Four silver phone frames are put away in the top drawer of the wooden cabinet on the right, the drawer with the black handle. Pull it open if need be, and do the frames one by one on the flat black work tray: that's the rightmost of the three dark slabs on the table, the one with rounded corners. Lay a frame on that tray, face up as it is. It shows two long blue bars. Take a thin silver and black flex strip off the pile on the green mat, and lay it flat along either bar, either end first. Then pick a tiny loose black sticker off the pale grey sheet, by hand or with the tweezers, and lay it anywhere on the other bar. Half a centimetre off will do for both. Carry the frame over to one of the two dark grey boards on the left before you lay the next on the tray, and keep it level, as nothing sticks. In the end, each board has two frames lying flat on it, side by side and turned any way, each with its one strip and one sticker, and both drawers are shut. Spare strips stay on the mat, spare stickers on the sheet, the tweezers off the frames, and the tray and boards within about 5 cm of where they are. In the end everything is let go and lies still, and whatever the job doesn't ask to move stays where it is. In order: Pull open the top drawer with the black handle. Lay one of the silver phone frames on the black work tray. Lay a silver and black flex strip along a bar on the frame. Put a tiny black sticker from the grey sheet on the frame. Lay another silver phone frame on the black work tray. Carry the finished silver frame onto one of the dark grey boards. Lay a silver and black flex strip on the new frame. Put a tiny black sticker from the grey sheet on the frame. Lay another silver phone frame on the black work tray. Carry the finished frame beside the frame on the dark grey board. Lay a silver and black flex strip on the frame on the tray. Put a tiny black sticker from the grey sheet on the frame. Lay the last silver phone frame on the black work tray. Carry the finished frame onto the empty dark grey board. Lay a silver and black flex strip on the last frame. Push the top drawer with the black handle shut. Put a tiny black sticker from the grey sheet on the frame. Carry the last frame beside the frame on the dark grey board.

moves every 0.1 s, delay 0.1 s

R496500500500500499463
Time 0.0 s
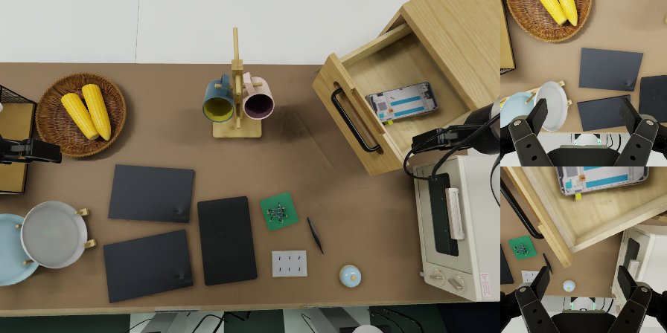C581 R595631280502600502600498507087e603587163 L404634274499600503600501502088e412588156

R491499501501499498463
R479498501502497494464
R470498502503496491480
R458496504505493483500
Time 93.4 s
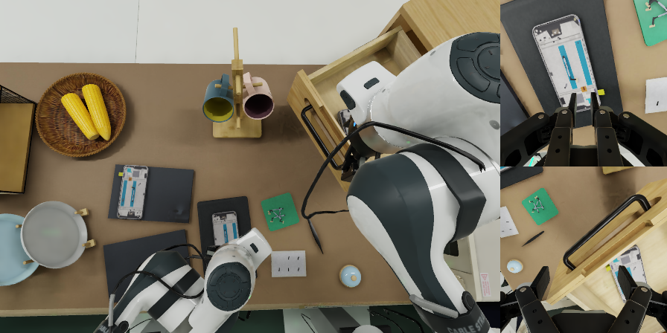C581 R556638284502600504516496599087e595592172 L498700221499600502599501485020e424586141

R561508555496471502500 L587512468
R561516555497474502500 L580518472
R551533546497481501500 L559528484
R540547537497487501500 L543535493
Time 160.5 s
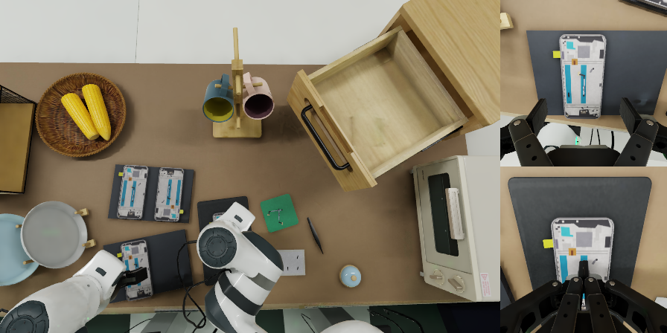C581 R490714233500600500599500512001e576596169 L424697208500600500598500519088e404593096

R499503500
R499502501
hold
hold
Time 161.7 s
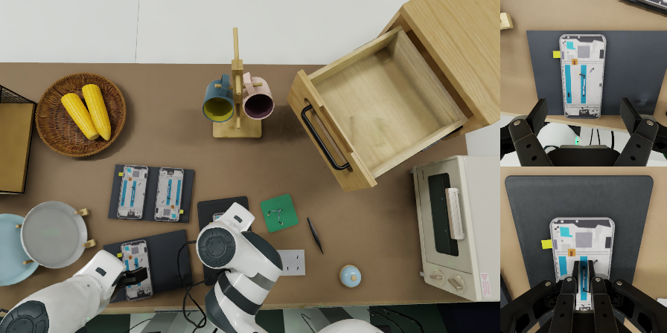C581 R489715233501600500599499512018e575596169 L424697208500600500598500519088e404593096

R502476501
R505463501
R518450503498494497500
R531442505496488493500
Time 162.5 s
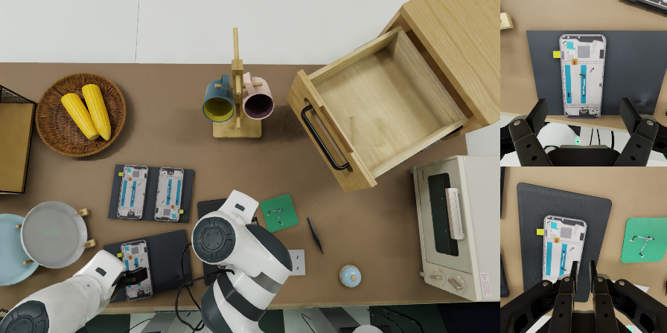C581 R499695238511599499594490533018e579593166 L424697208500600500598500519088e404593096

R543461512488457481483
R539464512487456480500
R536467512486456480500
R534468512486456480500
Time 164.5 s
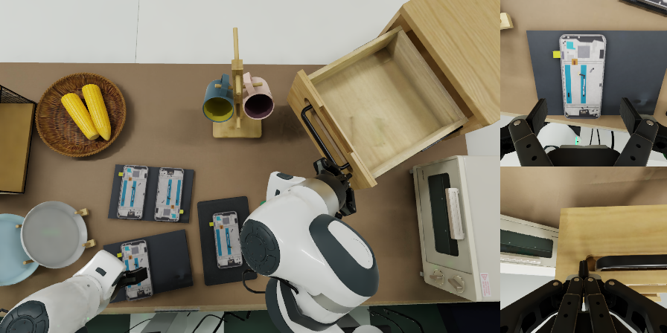C581 R560651269561571535452498588000e592585153 L424697208500600500598500519088e404593096

R507499495499497499500
R506498495499497499500
R506498495499497500500
R505499495498497500500
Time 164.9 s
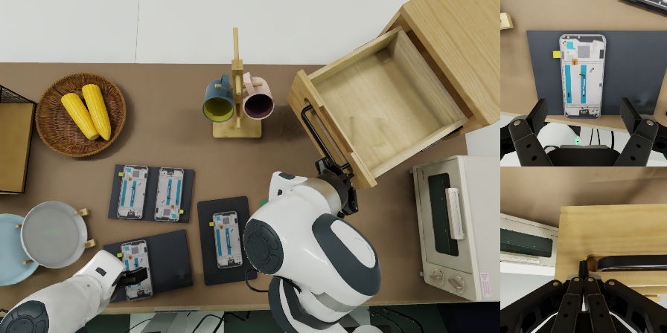C581 R561651269561571535451498587000e592585152 L424697208500600500598500519088e404593096

R505499495
R504499496
R502500497
R499501498
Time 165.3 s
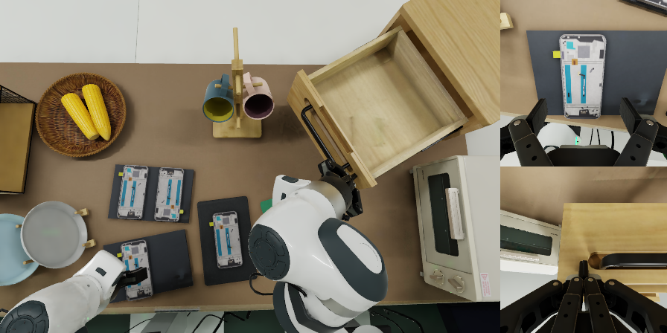C581 R563650269561570536449500586000e593584150 L424697208500600500598500519088e404593096

R498502498
R497503499
R498502499
R498502500
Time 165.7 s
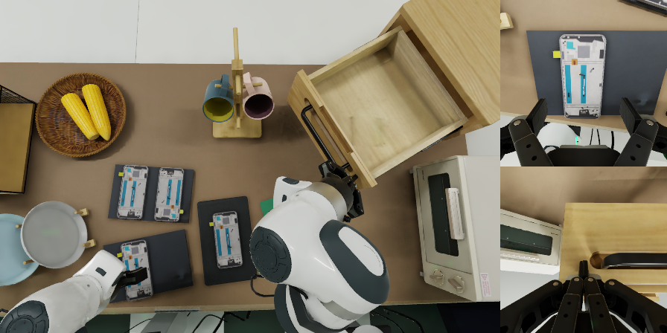C581 R563650268561570536449500586000e593584149 L424697208500600500598500519088e404593096

hold
hold
hold
hold
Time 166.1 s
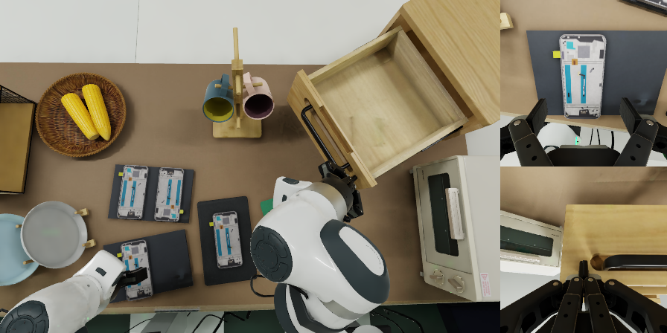C581 R562651268561571536449500586000e593584150 L424697208500600500598500519088e404593096

hold
R502500503 L504500500500500500460
R505500505 L509500500500500500460
R509500507 L522500500500501500460
R512500509 L535501500500501500460
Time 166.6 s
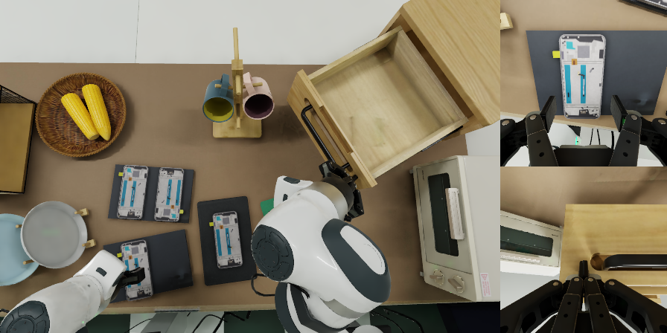C581 R563651268560571536449500586000e593584150 L424697208500600500598500519061e404593096

R520500513 L553501501500501500468
R529500517 L567503501499501501474
R543500525 L581503503499501501488
R554500530 L591503505498502501500
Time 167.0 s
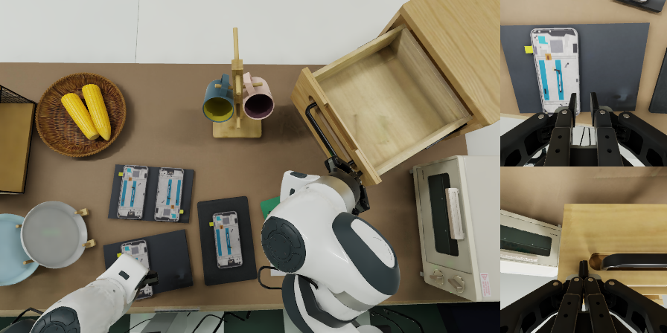C581 R567651271560572535449500586000e594584150 L438698207500600502599500517020e404592098

R561499533 L597503506497502500500
R565499534 L600504507497503500500
R565499534502499497500 L602505507496503500500
R565499534502499496500 L603506507496503500500
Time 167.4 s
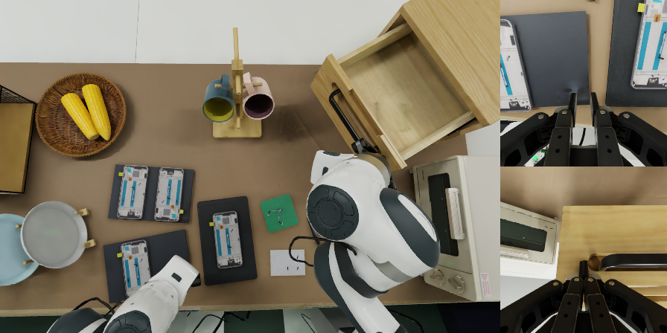C581 R582651281558574535450499586000e597584152 L463698207500600503599500513020e408588109

R564499533501499495500 L604506507496503500500
R564499533501500495500 L605507506496503500500
R564499534501500495500 L605507507496502500500
R563499536501500495500 L604508508497502501500
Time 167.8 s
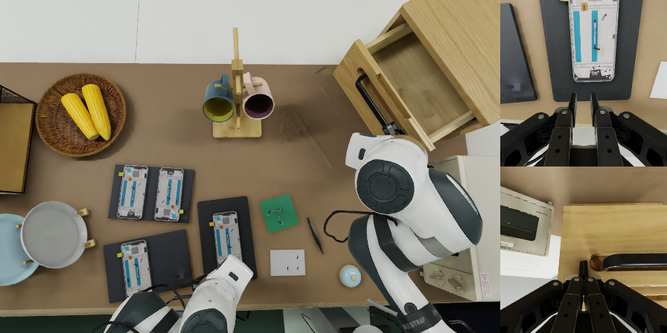C581 R599651289558573536449498586000e599584154 L492698207501600503600499509020e417585125

R557499534500500495500 L602509510497502502500
R552499531500500495500 L601510510498502502500
R540499525500500496500 L591516510497501502500
R531499521500500496500 L581522509497500503500
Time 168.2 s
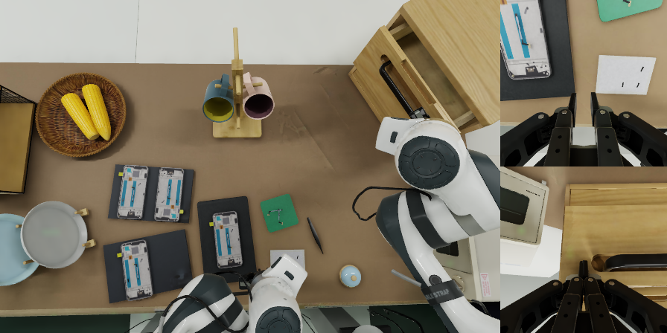C581 R614651297558573536449498586000e601585158 L520699208502600502600498506020e429587142

R524499517500500496500 L557531509497500503500
R521499516500500496500 L539537508498499504500
R520499515500499496500 L521533507499499504500
R519499515500499496500 L513526507500499503500
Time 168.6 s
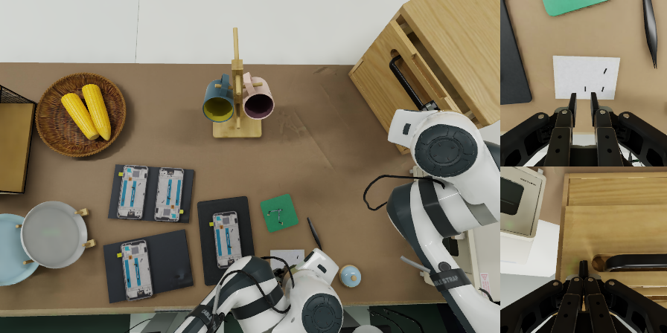C581 R619651301558573535450498586000e602586161 L536707208502600500600498505020e439592155

R516499513500499496500 L509516507
R512499510500500496500 L507508507
R510500509500500496500 L506504507
R508500508500500496500 L506503507
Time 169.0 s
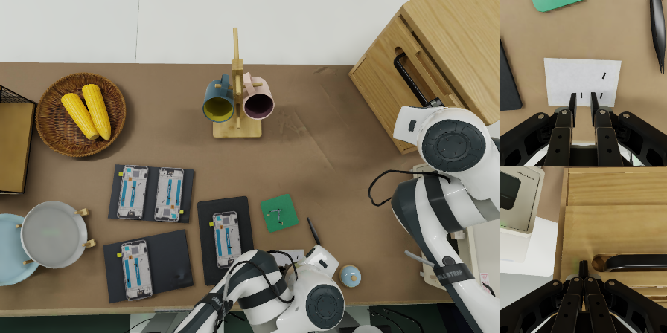C581 R622651302558573535450498586000e603586162 L537711208501600498600499505020e441594159

R504499505500500496500 L505503506
R501499503500500496500 L504504505
R490498495500500497500 L503504503
R480497487500500497500 L501503502
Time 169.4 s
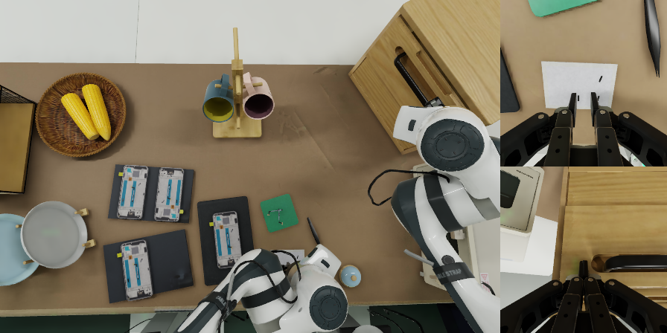C581 R622651303559573536449499586000e603587162 L538711210500600500600500505020e442595160

R470492472498500501500
R465487457496501505500
R465481440491502513500 L498498500
R467477429487502519500 L498498499
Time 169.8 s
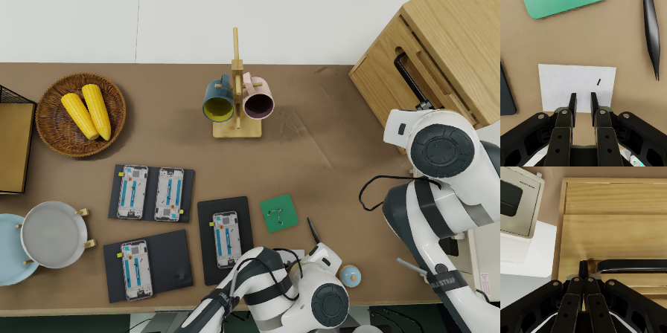C581 R614649299556575535448498585000e602586159 L539712210500600500600500506020e443596161

R471476428486501521500 L498498499
R474478431486500521500 L498498498
R477484439487500517500 L498498498
R481490447489500513500 L498498498
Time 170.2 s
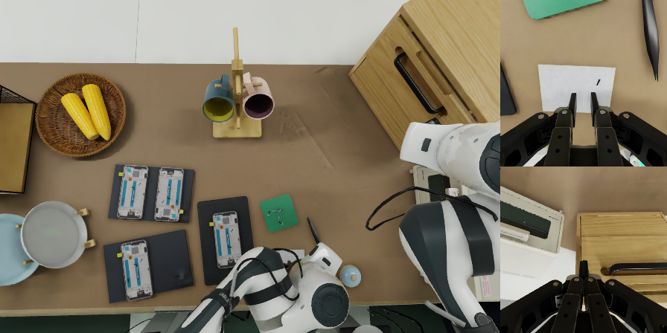C581 R605640283539589526449497586000e602583148 L539712210500600500600500506020e443596161

R486496459491500509500 L498498499
R488500467493500506500 L498498499
R492504475495500503500 L498498499
R494505480496500502500 L498499499
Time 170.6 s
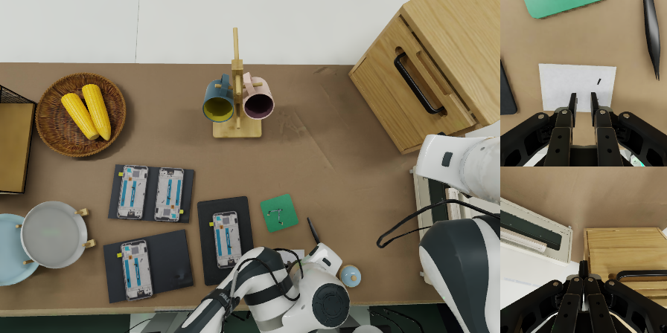C581 R602637274530593521449497586000e603582142 L539712210500600500600500506020e443596160

R496506483496500501500
R496505484496500501500
R497505485496500501500
R496504485496500501500
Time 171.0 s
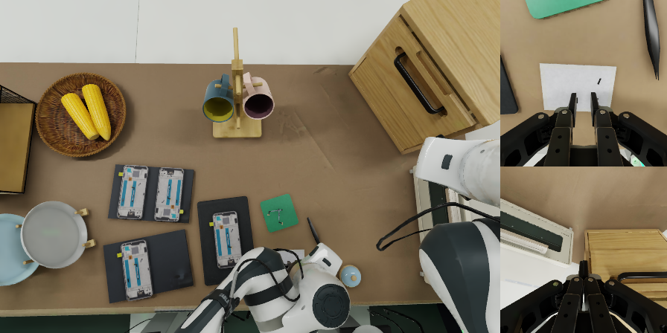C581 R601637273530593520449498586000e603582141 L539712210500600500600500506020e443596160

R497503487
R498502491
R500501495
hold
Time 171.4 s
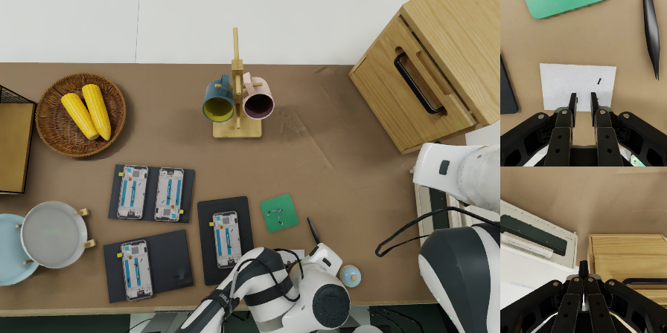C581 R600638270529594518449500586000e603582140 L539712210500600500600500506020e443596160

hold
hold
hold
hold
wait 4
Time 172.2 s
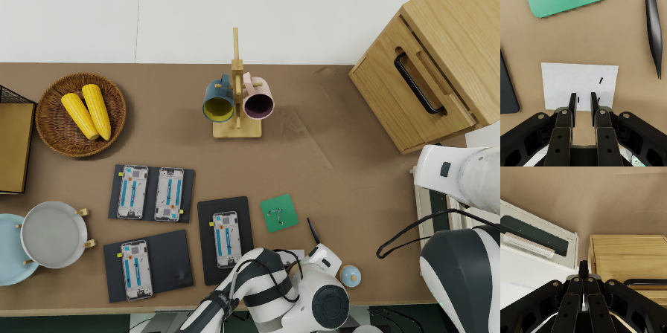C581 R601638269529594517449500586000e604582140 L538712210499600500600501505020e443595160

hold
L499501496
L497501491
L495508487
L495515485
L498517488
L501516492
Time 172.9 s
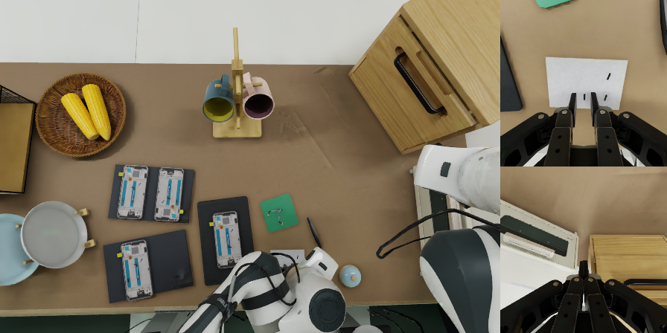C581 R601638269529594517449500586000e604582140 L536714207498600500600502505020e442595159

L504511496
L507508499
L508507500
L508507501
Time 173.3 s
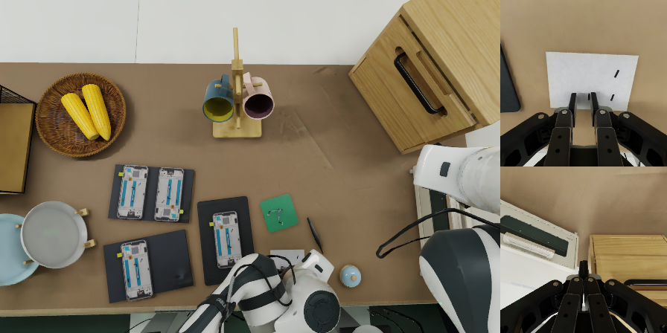C581 R601638269529594517449500586000e604582140 L535717205498600500600502505020e442595159

R499499501 L507508501
R499499501 L507508501
L507507501
L507507501
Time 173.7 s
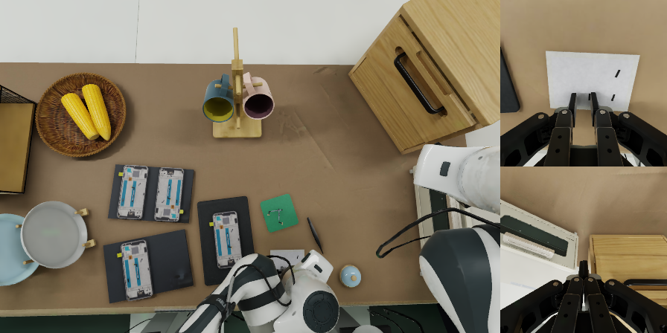C581 R601638269529594517449500586000e604582140 L535718205498600499600502505020e442595159

L508506501
L508506502
L508505502
L507505502
L505504502500500499480
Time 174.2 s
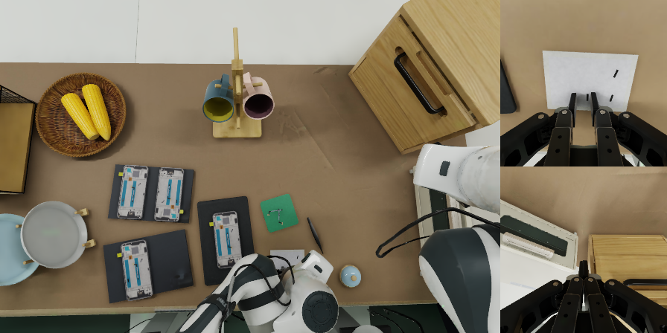C581 R600638269529594517449500586000e604582140 L536718205499600500600501506020e442595159

L503503502500500500480
L502502502500500500481
L501502502
L501497502
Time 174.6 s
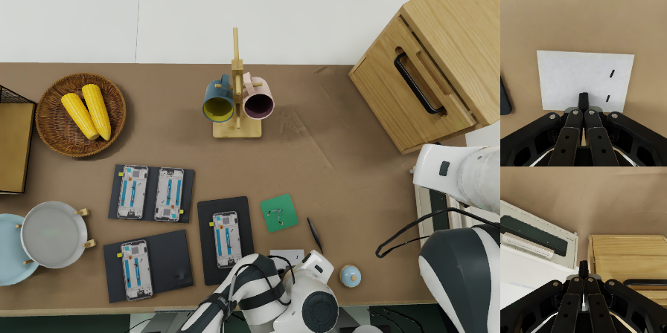C581 R600638269529594517449500586000e604582140 L536719205500600500600500506001e443595160

L501493502
L500481501
L499469501
L489464502
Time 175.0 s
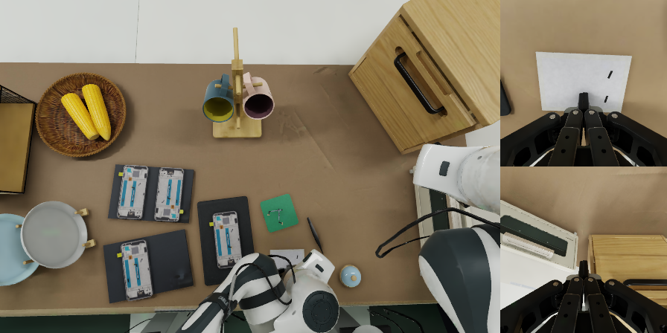C581 R600638269529594517449500586000e604582140 L537718206501600500600499506001e443595159

L478463502
L459470505498499502499
L443478508498499501499
L424485511497498501499
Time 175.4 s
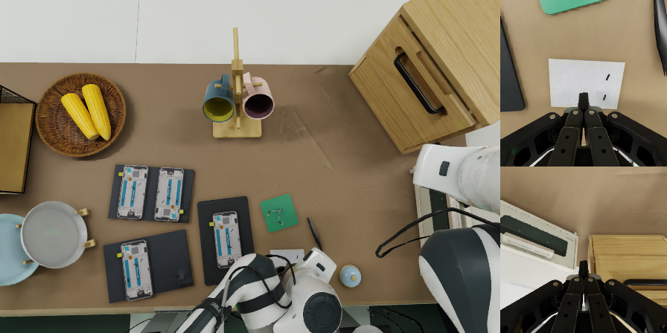C581 R600638269529594517449500586000e604582140 L534711209500600502600499507001e440593156

L411489513497498501499
L405490513498497500499
L404490513
L413491509500498498499
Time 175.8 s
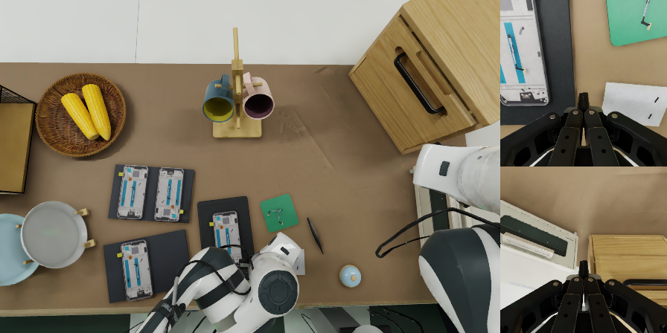C581 R600638269529594517449500586000e604582140 L511710217498600500599502510001e432589150

L422492507
L441501501
L456510498
L474514494
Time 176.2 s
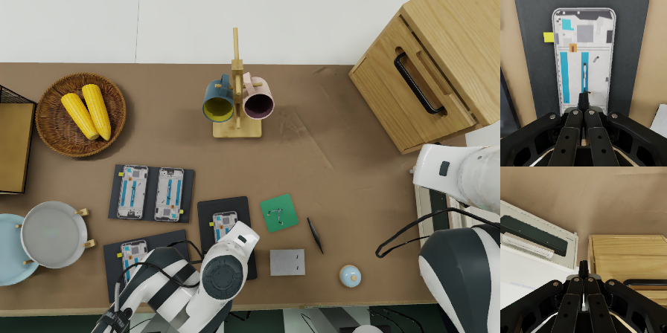C581 R600638269529594517449500586000e604582140 L490710223497600500599502513001e425586143

L486514492
L493508492
L496503494
L498500495
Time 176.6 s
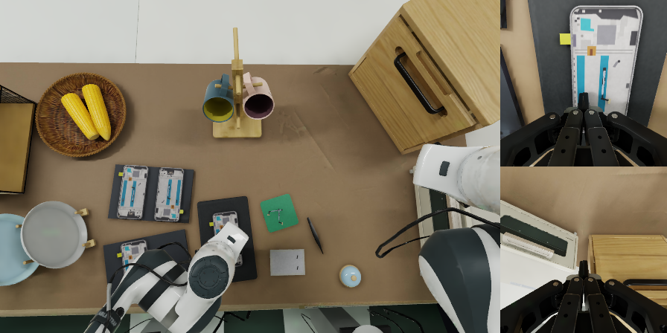C581 R600638269529594517449500586000e604582140 L485714222498600501599502512001e424586143

L498499495
L498499495
L498498496
L497497497
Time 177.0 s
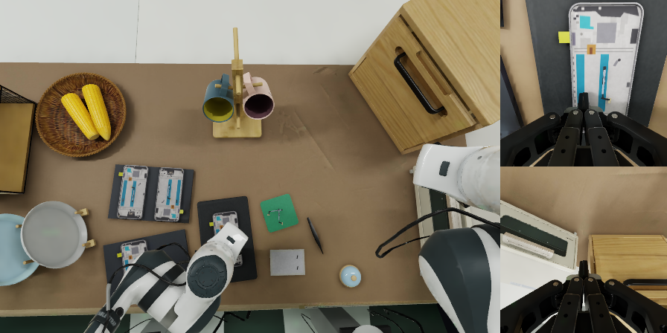C581 R600638269529594517449500586000e604582140 L485715222499600500599501512001e424586143

L498497497
L499497497
L500497497
L500498498
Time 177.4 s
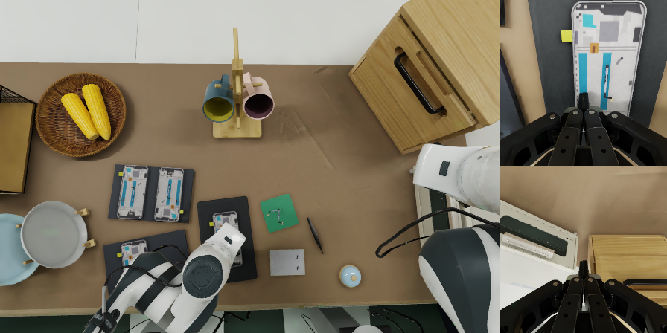C581 R600638269529594517449500586000e604582140 L484714221500600500599500511001e423586142

L500499500
hold
hold
hold
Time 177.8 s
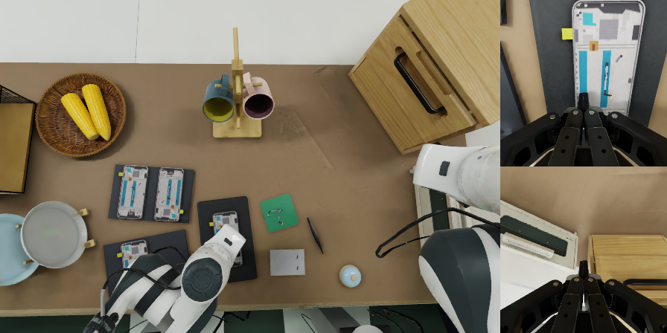C581 R600638269529594517449500586000e604582140 L484714221500600500599500511001e423585141

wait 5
L501503501
L502505501
L502506501
L502506501
L502505502
L502505502
L502504503
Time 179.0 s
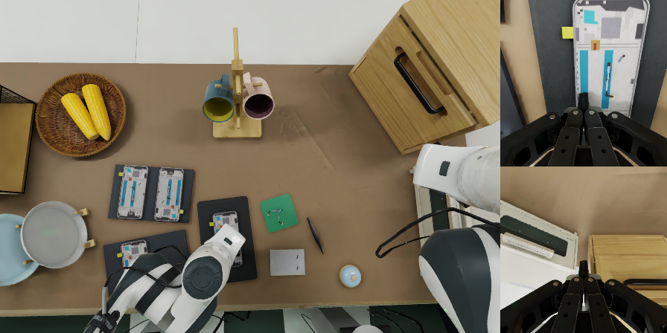C581 R600638269529594517449500586000e603582140 L484715220500600499599500512001e423586142

L502503503
L502502503
L502502503
L502502503
L501502502
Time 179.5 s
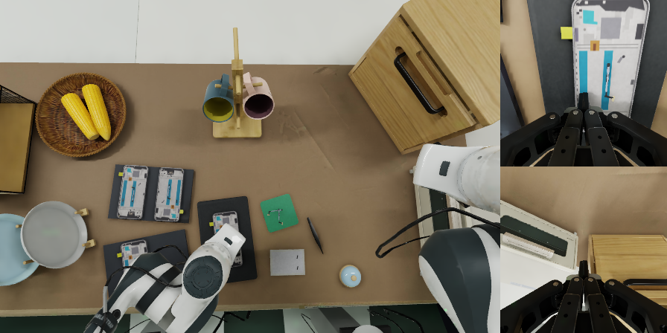C581 R600638269529594517449500586000e603582140 L484715221500600500599500512001e424586142

L501501502
L501501501
L500500501500499501517
L500500501500499501517
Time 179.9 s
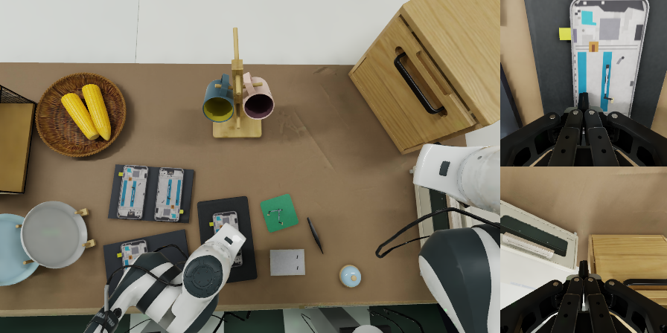C581 R600638269529594517449500586000e603582140 L485716221500600500599500512002e424586143

L500497501500499501516
L500495501
L503493504500500501540
L505492506500500501540
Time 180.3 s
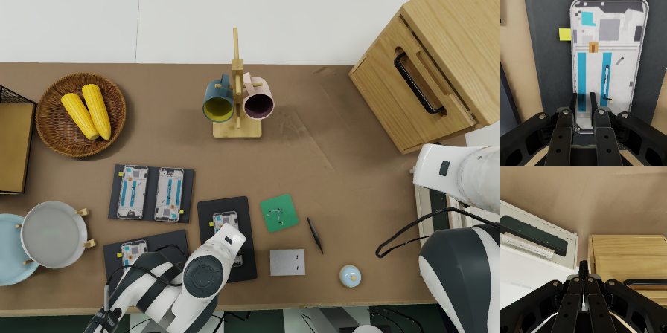C581 R600638269529594517449500586000e603582140 L485716221501600500599500512019e424586143

L507493509500500501540
L509496511499500501540
L510499512499500502540
L510500513498500502528
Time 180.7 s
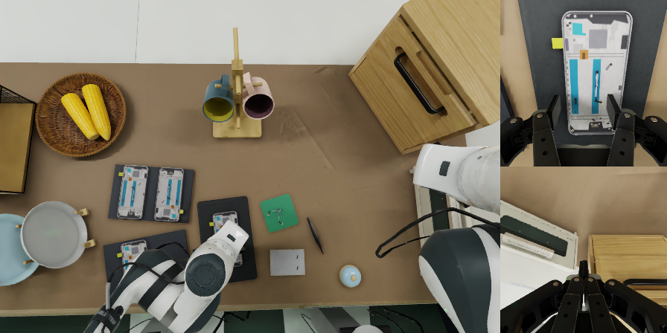C581 R600638269529594517449500586000e603582140 L488714224502600502599498512073e425586144

L509501511498500502515
L507500509498500502500
L503500505498500503500
L500499502498500503500
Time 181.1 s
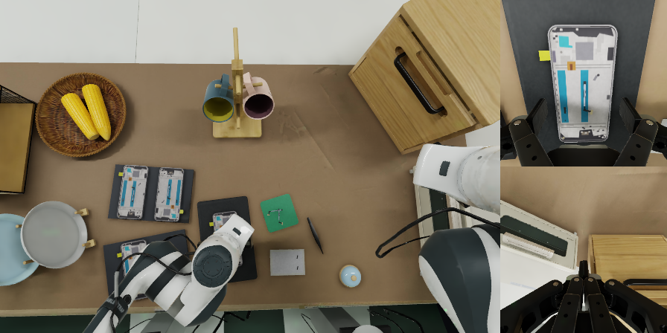C581 R600638269529594517449500586000e603582140 L491715227502600502599498512087e426587148

L498498500498499503500
L497497498498499502500
L497497498498500502500
L497497498498500502500
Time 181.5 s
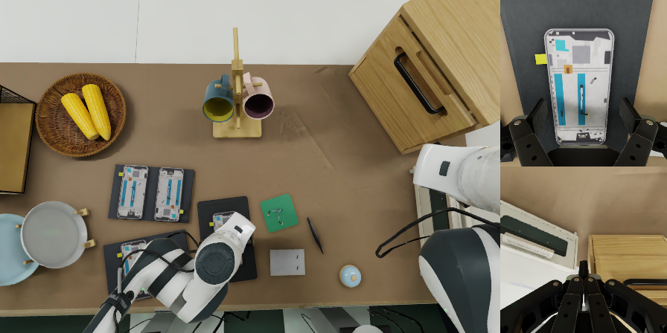C581 R600638269529594517449500586000e603582140 L491715228502600501599498512087e426587149

L497497498
L498498499
L498499500
hold
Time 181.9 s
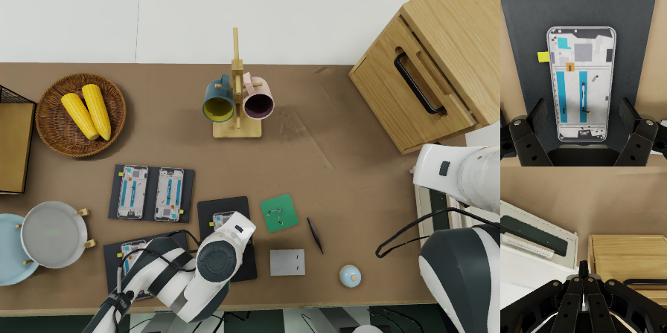C581 R600638269529594517449500586000e603582140 L491714228500600500599500512087e426587149

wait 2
L499505501
L500510501
L500513501
L501515502
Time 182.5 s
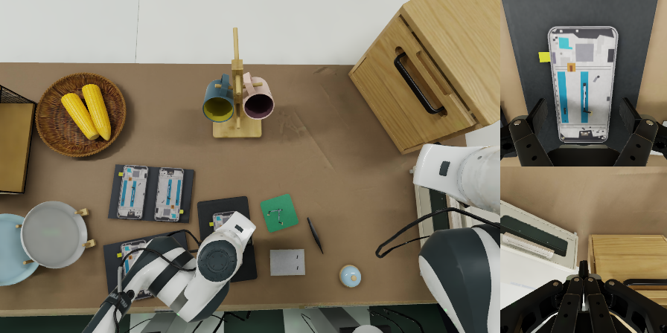C581 R600638269529594517449500586000e603582140 L490715228500600499599501512087e427587150

L502514502
L503512503
L503509504
L503508504
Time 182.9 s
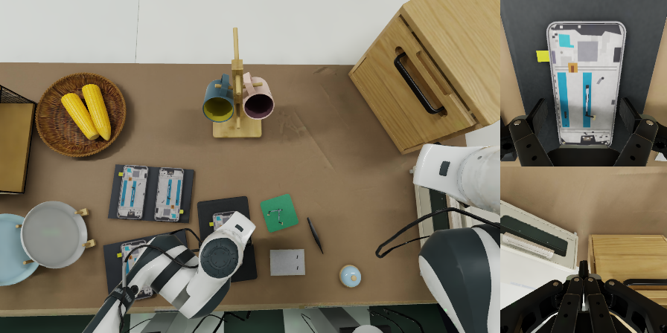C581 R600638269529594517449500586000e603582140 L490718227498600498599502512087e427588151

L503507504502499498500
L502506504502499498500
L502506504503500498500
L503505504503500498500
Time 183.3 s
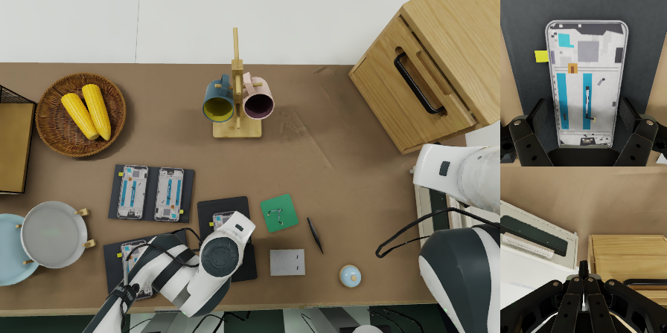C581 R600638269529594517449500586000e603582140 L490719227498600497599502513087e428588152

L503504504503500498500
L503504503502500498500
L503504503502500498495
L502504502502500498495
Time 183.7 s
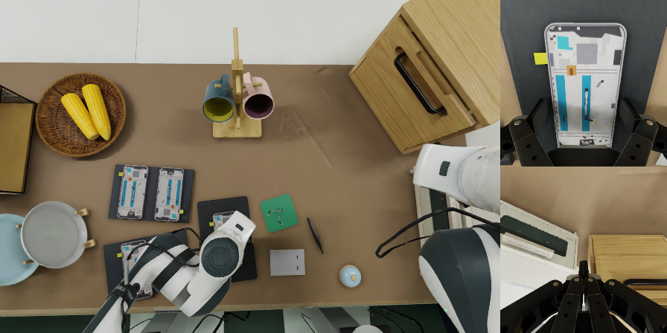C581 R600638269529594517449500586000e603582140 L490719227498600498599502513087e428588152

L500504500501500499489
L499502499501500500494
L499501499500500500489
L499500499500500500495
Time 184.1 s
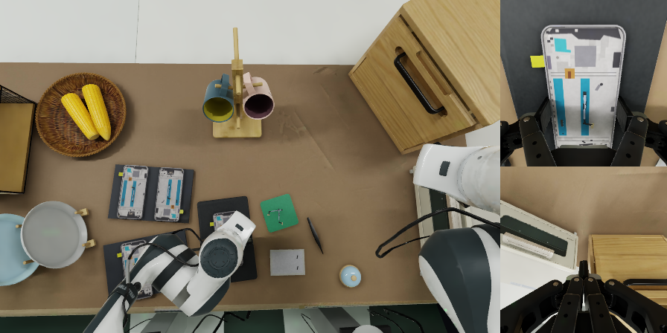C581 R600638269529594517449500586000e603582140 L491720228500600500599500513077e428589153

L499500499500500500495
hold
L499496499500500500485
L499491499
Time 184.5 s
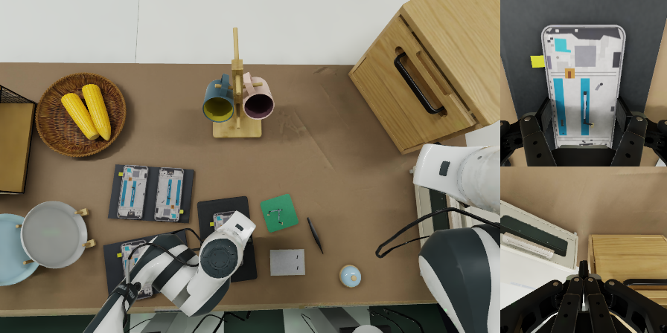C581 R600638269529594517449500586000e603582140 L491720228500600500599500513076e428588153

L497479499
L496466498
L484457493
L472453486
